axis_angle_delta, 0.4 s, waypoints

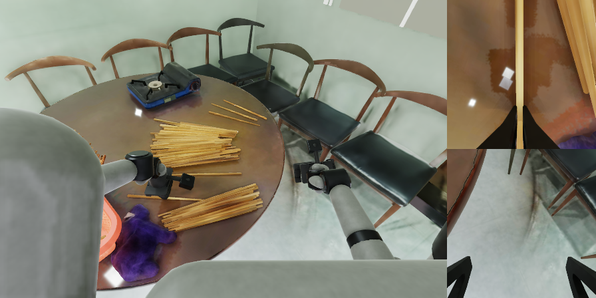R 585 -269 30, 73 -11 -67, 2 -98 18, 89. L 476 250 14, 0 -1 -100, -100 6 0, 5. Base. Camera 64 61 662, 70 -1 -71, -1 -100 1

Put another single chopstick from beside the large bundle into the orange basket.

right position: 0.0 0.0 0.0
left position: 2.4 1.8 3.2; rotation: -0.95 -0.05 -0.30 0.8; gripper: 0.0
base: 0.0 0.0 0.0
